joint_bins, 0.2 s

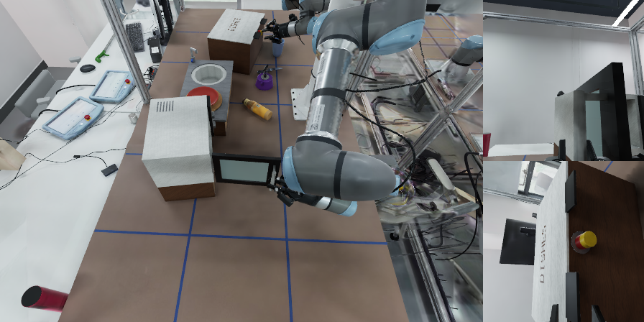R joints -6 -76 139 -166 39 237, 295 -347 239, 79 -46 -41, -41 10 -91, 40. L joints 30 -65 -103 14 -38 -248, 289 664 222, 96 -16 24, -16 -99 1, 24. Camera 380 1125 1014, 2 -57 -82, -100 -4 0

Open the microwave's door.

128 128 128 128 128 128 117 131 128 128 126 125 130 69
